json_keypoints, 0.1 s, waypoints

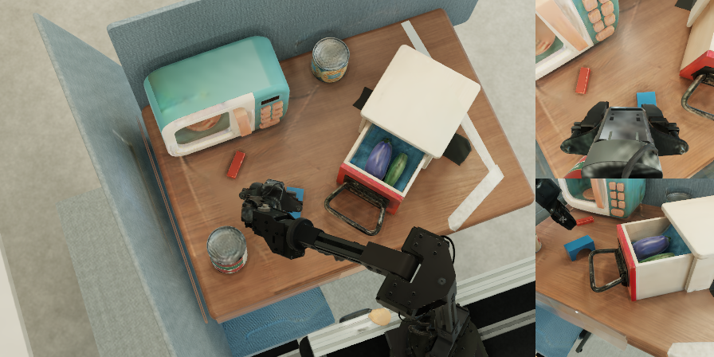R 301 174 75, 45 -23 -86, -50 -87 -3, 42. Camera -16 285 1266, 28 -9 -96, -30 -95 0
{"arm": {"points": [246.6, 202.2, 178.2, 316.2, 201.1, 75.7, 285.5, 147.7, 74.0]}}

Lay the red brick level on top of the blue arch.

{"arm": {"points": [310.1, 223.6, 167.0, 368.2, 222.4, 57.5, 332.3, 171.5, 56.7]}}
